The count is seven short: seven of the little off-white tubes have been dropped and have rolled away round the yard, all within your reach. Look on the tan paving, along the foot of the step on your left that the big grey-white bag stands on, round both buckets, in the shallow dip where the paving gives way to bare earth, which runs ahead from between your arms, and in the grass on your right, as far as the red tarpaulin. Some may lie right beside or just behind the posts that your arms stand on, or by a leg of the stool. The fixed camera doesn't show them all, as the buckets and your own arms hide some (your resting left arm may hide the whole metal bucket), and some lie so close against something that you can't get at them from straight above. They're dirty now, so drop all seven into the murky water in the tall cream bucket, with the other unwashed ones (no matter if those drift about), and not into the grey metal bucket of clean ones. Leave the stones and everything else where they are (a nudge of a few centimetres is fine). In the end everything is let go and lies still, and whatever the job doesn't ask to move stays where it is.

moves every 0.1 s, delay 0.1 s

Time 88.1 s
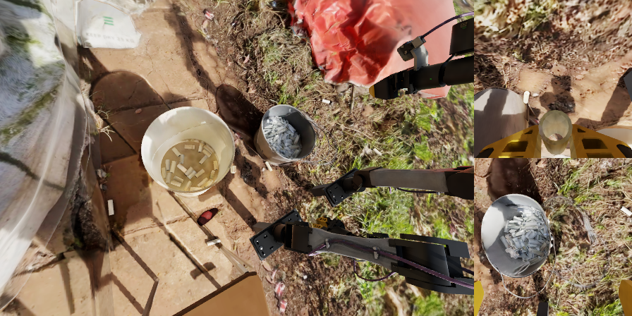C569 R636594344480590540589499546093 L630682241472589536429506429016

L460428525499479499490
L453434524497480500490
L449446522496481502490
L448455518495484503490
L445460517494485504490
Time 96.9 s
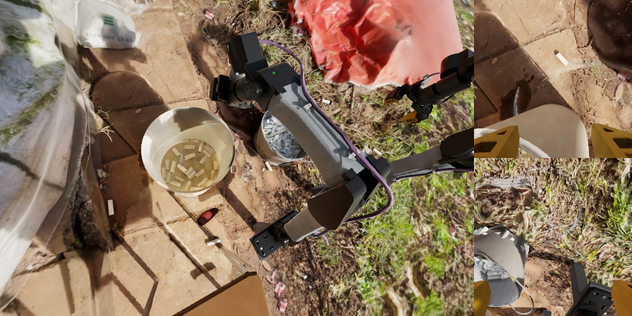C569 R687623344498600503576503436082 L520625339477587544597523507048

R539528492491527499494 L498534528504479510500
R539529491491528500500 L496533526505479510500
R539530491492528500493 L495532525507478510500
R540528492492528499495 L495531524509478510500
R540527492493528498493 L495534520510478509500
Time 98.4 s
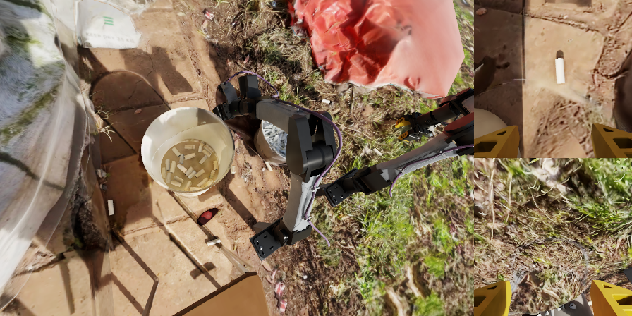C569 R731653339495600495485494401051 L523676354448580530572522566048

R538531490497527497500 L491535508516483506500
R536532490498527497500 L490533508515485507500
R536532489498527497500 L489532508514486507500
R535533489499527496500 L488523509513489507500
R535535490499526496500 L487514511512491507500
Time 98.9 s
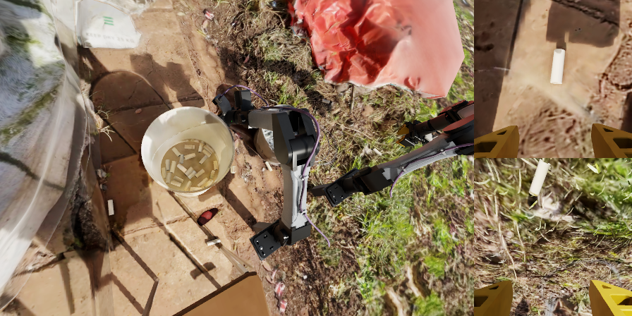C569 R745664337497600497454496411050 L521695354443577530561515578048

R532536490499525497500 L486503514511493507500
R530538491499523497500 L485497516510494508500
R522535491499518498500 L485497514509495507500
R516531492499514499500 L484500510507495507500
R511526493498510499500 L484502507505495506500
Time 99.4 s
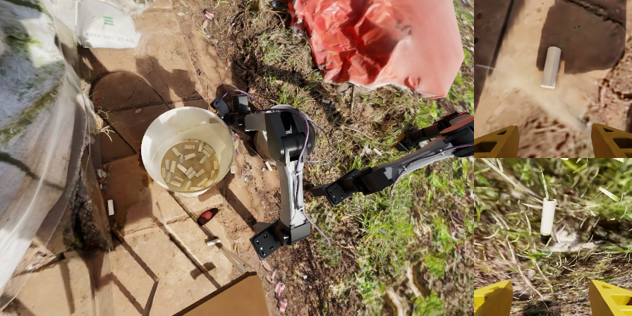C569 R755677336500600500433500426050 L520702357441574532558511581048

R508524494498507500500 L482503507504495506500
R505523493498505500500 L482502507504496506500
R503523492497504501500 L483503506504496506500
R501523491497504502500 L485503505504497506500
R498526489496503503500 L486502505503497506500
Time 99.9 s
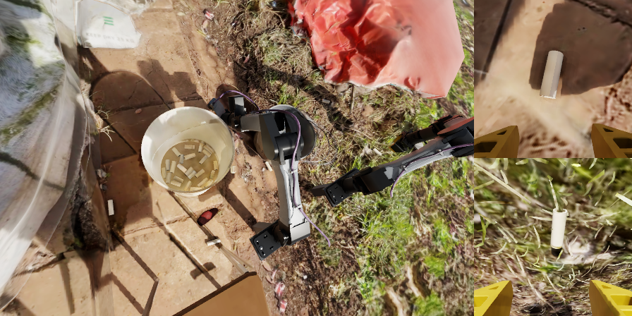C569 R758682337503600502429503429050 L517706358441574532557510582048

R497523489496503503500 L488498505503498506500
R497521489496503503500 L489494506504498506500
R496521488496503503500 L490492505504498506500
R495523488496502503500 L491492505503498506500
R494522487496502504500 L491492504503498506500
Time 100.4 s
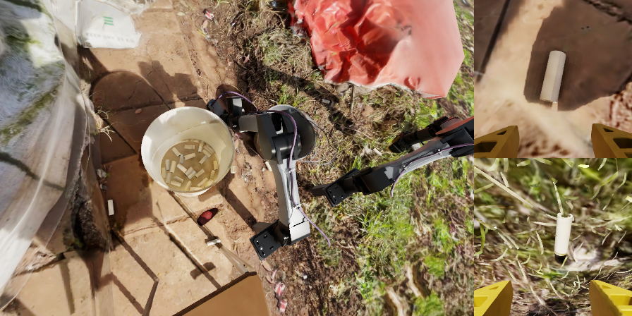C569 R759685337504600502429504430050 L515708358440573532556510582048

R492523486495502504500 L492493504503498506500
R492523486495502505500 L492494503503498506500
R491522486495502505500 L492494503502498505500
R491520486495502505500 L492494503502498505500
R492517487495502504500 L492494502502498505500
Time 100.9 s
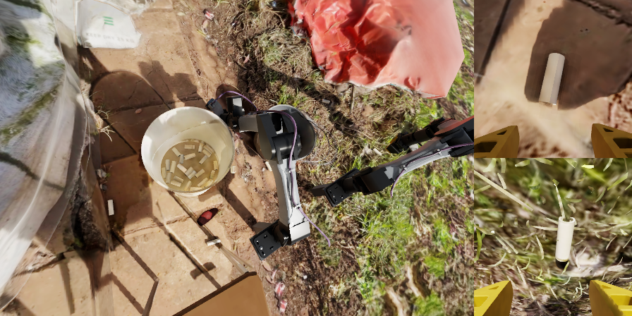C569 R760688337504600502429505430050 L515708359440573533556509582048

R492516487495502504500 L492495501502498505500
R492516486495502504500 L493495501502498505500
R491516486495502505500 L493495501502498505500
R491516486495502505500 L493495501502498505500
R491516486495502505500 L493495501502498505500
R491516486495502505500 L493495501502498505500
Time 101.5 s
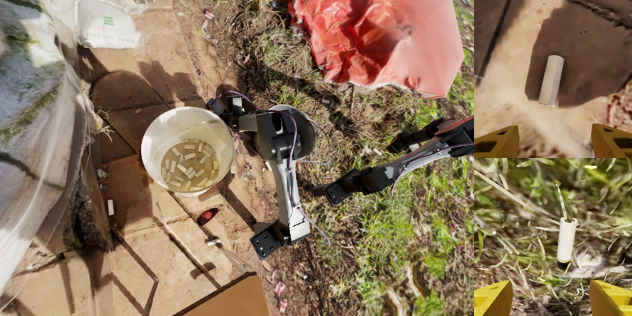C569 R760688337505600503429505430050 L515708359440573533556509582048

R491516486495502505500 L493496500502498505500
R491516486495502505500 L494497499501498504500
R491514487495502504500 L496499498500499503500
R493509489496502503500 L497500498
R495503493497501502500 L498501497
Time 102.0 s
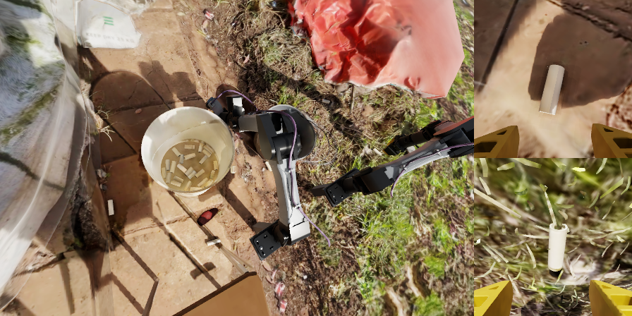C569 R759692335502600500428501431050 L514706360437570534555508583048

R497500496 L498501497
R497500496 L498501497
R497500496 L498501497
R497500496 L498501497
R497500497 L498501497
R497500497 L499501497
R498500498 L499501498
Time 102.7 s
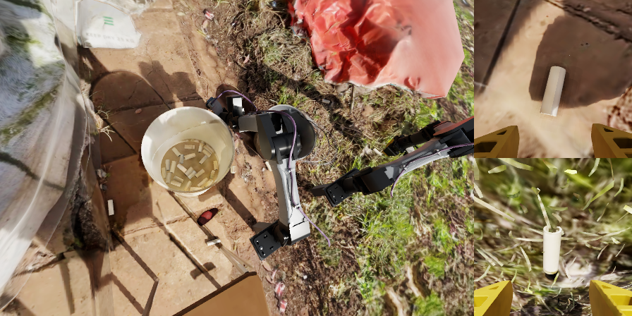C569 R758692334501600499427500431050 L513706360437570534554509584048

R498500498 L500501498
R498500499 L500501498
L500501498
L501501498
L501502498
L501502498
L501502498
L501502498
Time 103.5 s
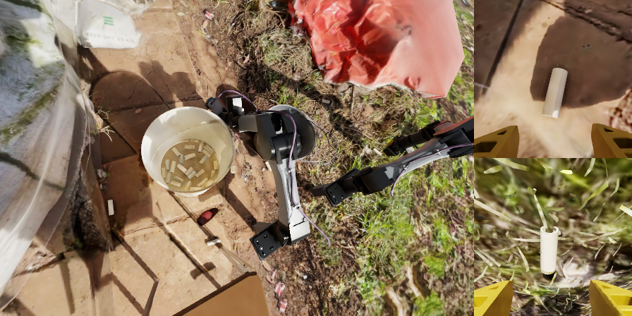C569 R758692334501600498427499431050 L513706360436569534554509584048

L501502498
L501502498
L501502498
L501502498
R503501503501501499500 L499503500
R504504505501502498500 L497504501498500500500
R506510507501503497500 L494507504
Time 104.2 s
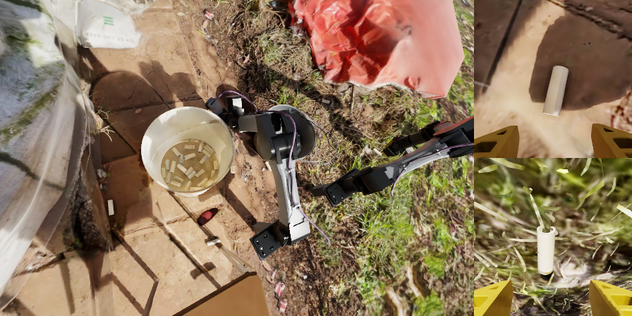C569 R757693334500600498427498432050 L513707359436570533554510583048

R509514509501503496500 L490506508499500499500
R511516510502503495500 L489505510
R513516511503502494500 L489505509499501499500
R514515511503501494500 L492508508
R514515511503500494500 L494511507497502498500
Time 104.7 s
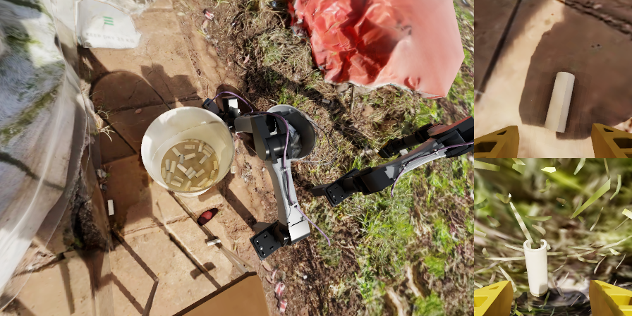C569 R757700333498600496424496435050 L509711361435569532553511584048

R513514511503499494500 L495511507498502498500
R513512511503499494500 L495511507498502497500
R511509510503499495500 L495510507498502497500
R510508509503499496500 L496510508499502497500
R506510507502499497500 L497514504498502497500
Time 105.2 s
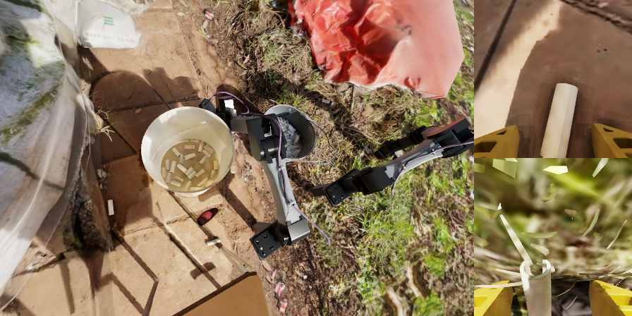C569 R757705333499600496424496435050 L506715363434568533553511584048

R503514506 L499518501497502496500
R500516505501499499500 L503521496495502495500
R499517504 L507525491494502494500
R503511506502499498500 L511528487492502494500
R506504508502499496500 L512532484491502493500
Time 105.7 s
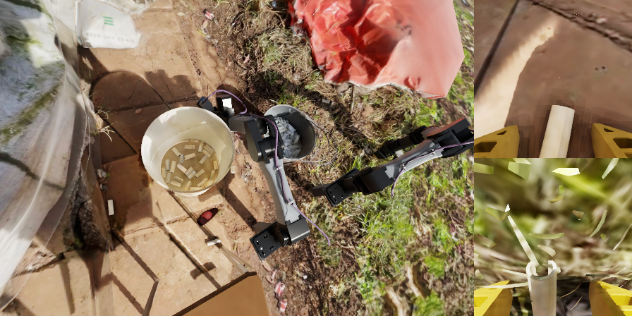C569 R758705333499600496424497435050 L503715366433566534552509585048

R508501509503499496483 L513536482491502493500
R509499510503499495483 L515539479490503493500
R508499508503499496477 L516541477489503492500
R506499508502499496485 L517543475488503492500
R506499508502499496482 L515532481489503492500
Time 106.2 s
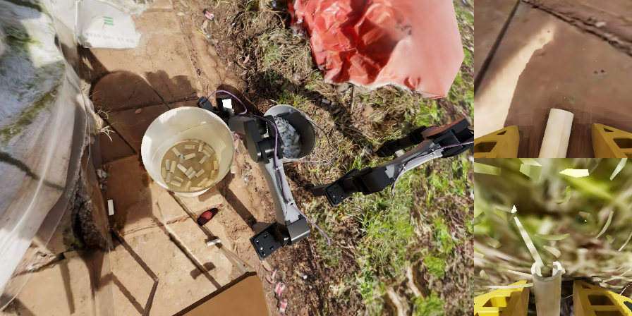C569 R758705334500600497424498435023 L503715366432564535552508585048

R506499508502499496489 L513521486491503493500
R504491506502499497485 L512516489492503493485
R502484505502499497485 L511512491492503493485
R498470504502498497486 L511513490492503493472
R494456504502496497490 L511512490492503494480
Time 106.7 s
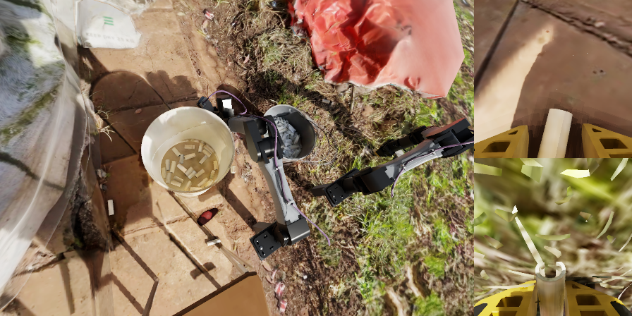C569 R758705333500600497424498435015 L503715366432564536552508585029

R495445506502494497490 L511512491493503494489
R493437511502489497490 L511510490492502494484
R486437514501483498490 L512507490492502494484
R473444513499478501490 L515495489492502494486
R467449511497474503490 L518483489493502494486
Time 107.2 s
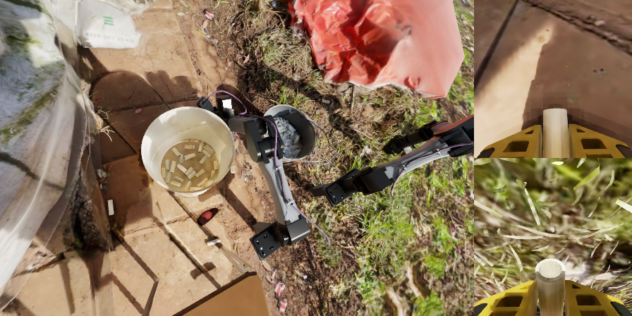C569 R755692334502600497429499430015 L503715366433565535552508585015

R464452509497473503490 L523471487493502494486
R464452507498472503490 L524458491495502494490
R464452507498471502490 L522446498498501495490
R464453507499470502490 L520434507502500497490
R463455508499470502490 L516428511504499498490
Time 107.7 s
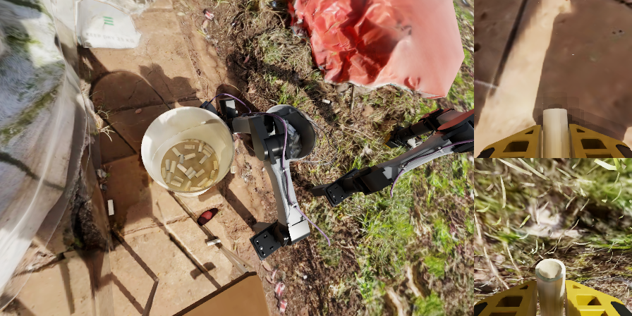C569 R742679338498600493453493412015 L509710357436572528553516583015

R461457507499470502490 L514427508504498498490
R461458506499469501490 L512430503503497498490
R460458505500469501490 L511433499502497497490
R460458505500469501490 L511434497502497498490
R461459505501469501490 L512434496502497498490
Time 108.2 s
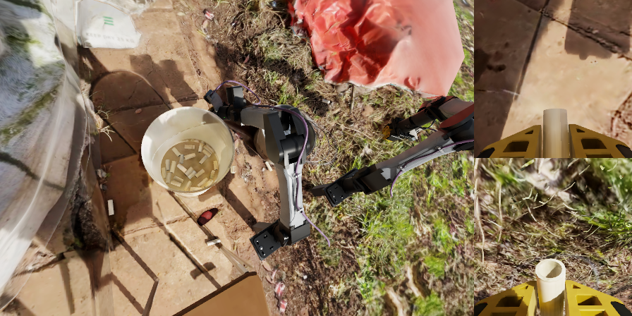C569 R728668341498600490486490401015 L511691358436572528553514584015

R460460505501469501490 L513434495502497498490
R459461503501469501490 L513434494503497498490
R459462503502469501490 L512434493503497498490
R459462502502469500490 L512434491503497498490
R460463502503469500490 L511435490503498498490
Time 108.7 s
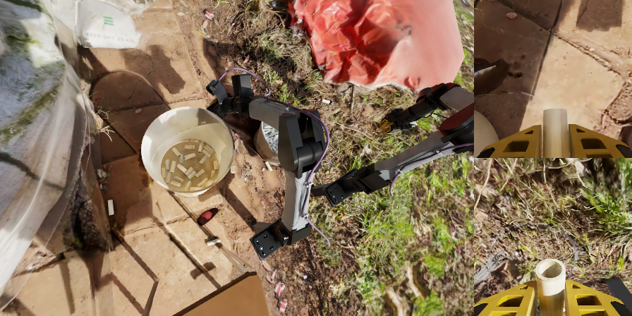C569 R714657344500600490521491403015 L512673356436572528551512585015

R459464501503469500490 L511435488503498498490
R460465501504470500490 L511435487503498498490
R460465500504470500490 L511436486503499497490
R460466500505470500490 L510436484503499497490
R459466500505470500490 L508436483504499497490
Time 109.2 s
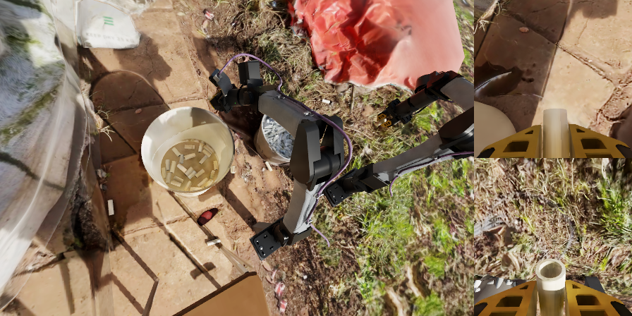C569 R700647347503600494554493416015 L514655353436572528550511586015

R458467500506470500490 L507434482505500496490
R458468500507470500490 L506434482506501496490
R459469499507470500490 L503435478506501495490
R459469499508471501490 L501435476506501495490
R459469500509471501490 L500439472504502494490
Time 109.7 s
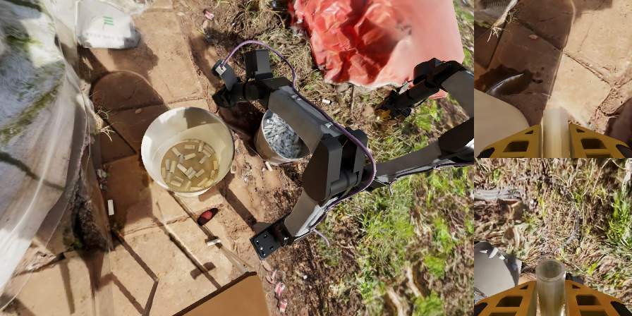C569 R685637349506600501579495439015 L514639346437572529550508587015

R458469499509471501490 L499441469504503494490
R460471499510472501490 L498447465502504493490
R462472499510474502490 L497451462501504493490
R469476499509478502490 L496462458499505491490
R473480499508481503490 L497470456498505490490
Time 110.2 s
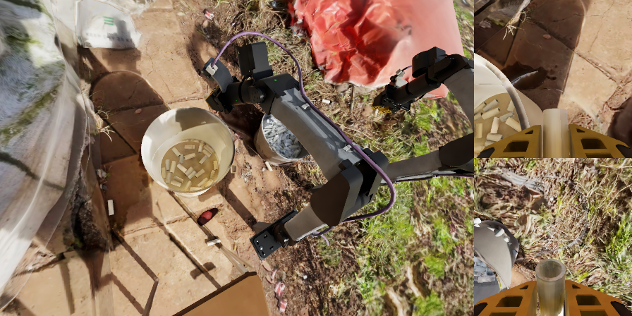C569 R673629350507599510594496466015 L508627334442576528549505587015

R476481500508484503490 L498476457498505489490
R477481500508485503490 L501487459497506488490
R477479501509486503490 L503497460495508487490
R478479501509486503490 L505504462494508486490
R478478501509486503490 L508512463494509485490
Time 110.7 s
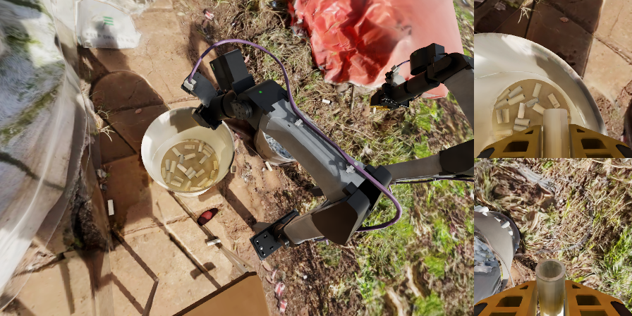C569 R667626350506599514598496481015 L500626318451584523549505587015

R478477502510486503490 L509516466494509484490
R478476502510486504490 L510519470495509484490
R479476502511487504490 L511517476496508486490
R481477503510488504490 L512518482496508487490
R484478503510490504490 L514517487497508488490
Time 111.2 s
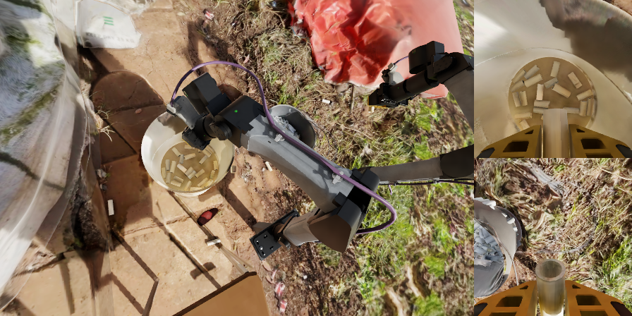C569 R662624350505598517600496493015 L497634305463591517553506584015

R487480503509493504490 L513515490497507489490
R489481503509494504490 L513515489498506489490
R489481503509495504490 L512514489498505489490
R489481503509495504490 L512514488498504489490
R489481503509495504490 L512512490498504489490
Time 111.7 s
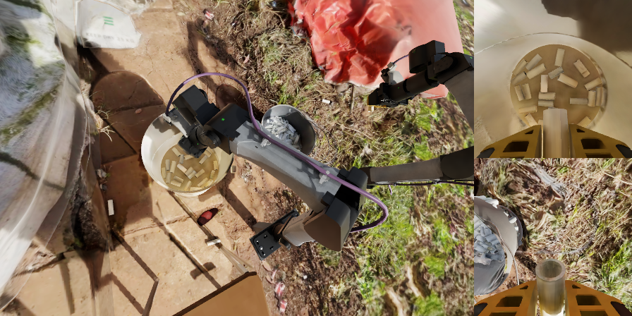C569 R661624350504598518600496495015 L496640301470594515558505582015

R489481503508495504490 L514510492499504490490
R489482503508495504490 L515508493499504490490
R491484503508495503490 L515507493500504491490
R492488502506496503490 L514507493499503491490
R493489502505496503490 L514507493499503491490
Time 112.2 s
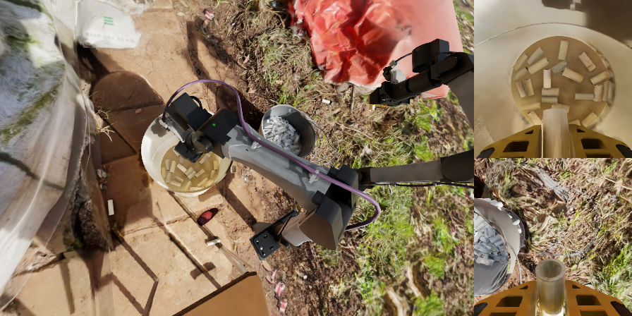C569 R660622350503598520600497497015 L495644298474596514560505580015

R493490503505497503490 L513504496500503492490
R493490503505497503490 L514502497501502492490
R493490503505497503490 L514500498501502493490
R494490503505497503490 L515500498501502493490
R494490503505497502490 L515500499501502493490
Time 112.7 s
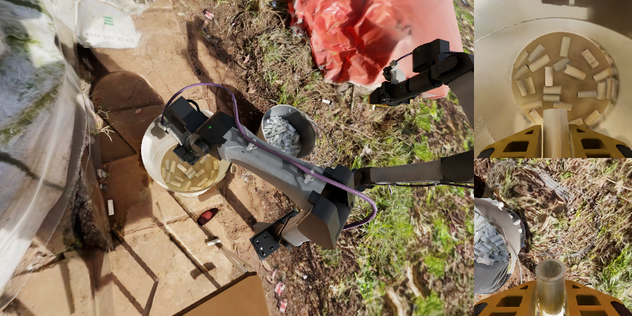C569 R660622350503598521600498497015 L495645297476596513560504580015

R494490503505497502490 L515499499501501493490
R494490503505497502490 L515499499501501493490
R494490503505497502490 L515499498501501493490
R494490503505497502490 L515499499501501493490
R494490503505497502490 L514499499501501493490
R495490503505498502490 L514499499501501493490
R496492502504498502490 L514499499501501493490
R498496501 L514499499501501493490
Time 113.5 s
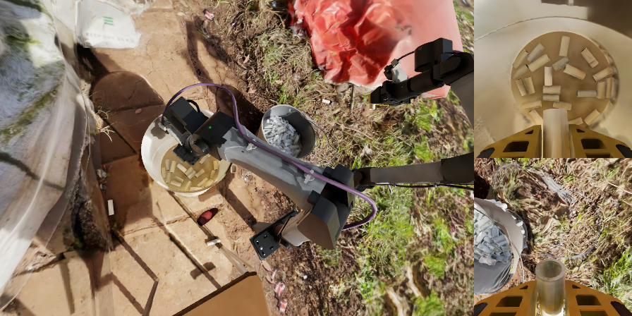C569 R659620350501597523600499499015 L495646297476596513561504579015

R498499501 L514499499501501494490
L512498499500501495490
L509498498500501496490
L507497499
L506497499
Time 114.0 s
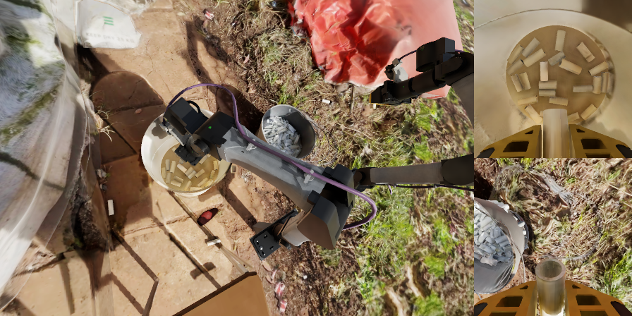C569 R659619350500597524600500500015 L497646297480597514561502579015

L505496500
L505496500
L504496500
L504496500
L504496500
L504496500
L504496500
L504496500
L503496500
L502496501
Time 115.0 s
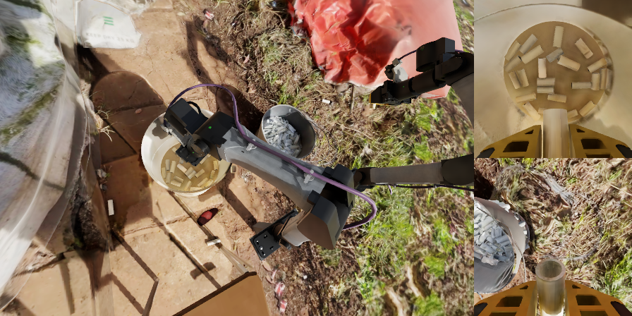C569 R659619350500597524600500500015 L498646297482597513562501579015

L500496501
L499495501
L499495501
L498495502
R493499499500499500490 L498495502501500502540
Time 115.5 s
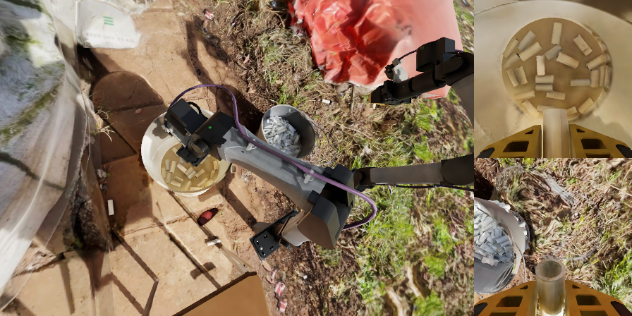C569 R659619350500597524600500500015 L499647296483598513562500579015

R486498497499497501490 L498495502501500502540
R473497494498495501490 L494489499501499504531
R465496491497494502490 L490483497501498505500
R460495488496494503490 L483472492501497509500
R461496485495495503490 L476461489500495513500
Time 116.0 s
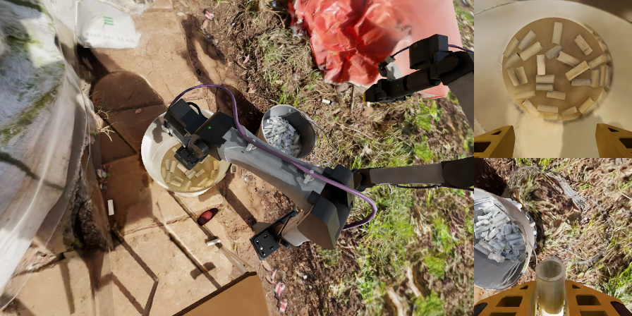C569 R649618350496597526599501511015 L498646296483598513561500579054

R462498483494495502490 L472454486500495516500
R462499482493495502490 L470448484500494518500
R462500482493495502490 L469446480501493519500
R463501483493496502490 L468447478501492519500
R462503484493496501490 L466452476502491518500
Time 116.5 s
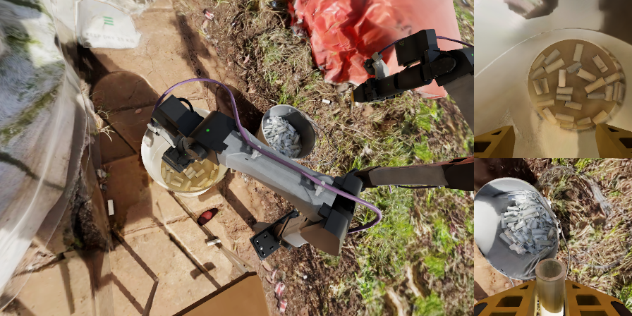C569 R631614345489596525597505525015 L489636291470595512556507583054

R462505485493496501490 L465455476503490518500
R462506485493496500490 L462461475505488517500
R463506486493496500490 L459463475508487517500
R462506486494496500490 L454468476512485517500
R462506487495496500490 L452473478515484516500
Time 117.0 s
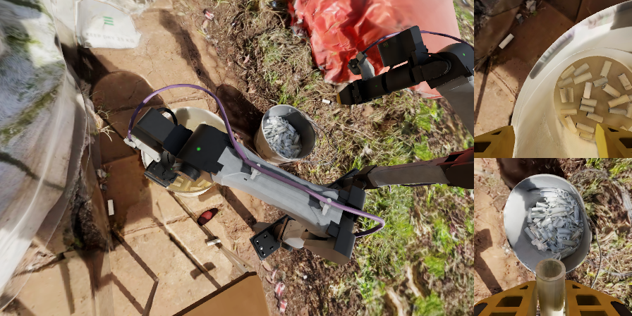C569 R614612340482596522592509538015 L479629280461592509544510589054

R462506486496496500490 L453481480518483514500
R461505489497496500490 L454490484520483512500
R460505490498496501490 L456500486521484511507
R459505492499497501490 L458510487521484509507
R458506492500497501490 L461521487520485507506
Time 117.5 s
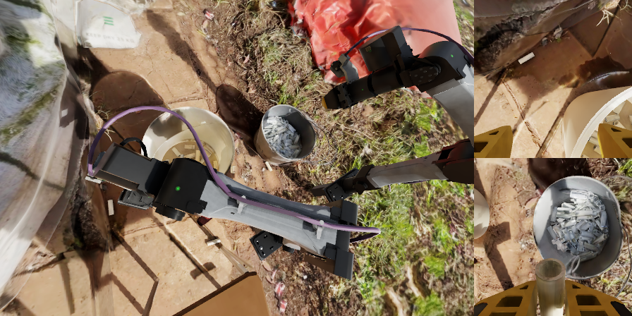C569 R597611333476595519586512549015 L465627268450585514524498597059

R457505494501497502490 L461523487520486506500
R457505495502497502490 L461523488519487507505
R457505495502497502490 L462522488519488509500
R456505495503497502490 L465524490517490510505
R456506496504497502490 L467526491516491510500
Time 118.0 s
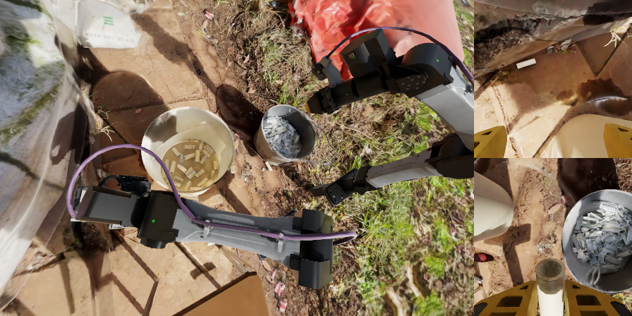C569 R580609327469593518579516559015 L456640259447582521508480598066

R456507497505497502490 L468527492513492512500
R456507498506497502490 L469528493511493513500
R455507498506497502490 L472529494507495514506
R455507498507498503490 L472529495505496515506
R454507498507498503490 L475529496503497516506
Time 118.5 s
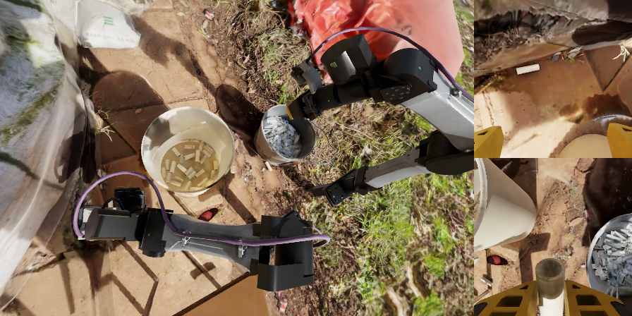C569 R564608321460590518571518568015 L450656254443578524501471596072

R454508498508498503490 L476529497502497517500
R453508499508498504490 L478529496500498517500
R453509499508498504490 L478528496499498518500
R453509498509498504490 L478528495497498519500
R452509498510498505490 L478528495495497519500
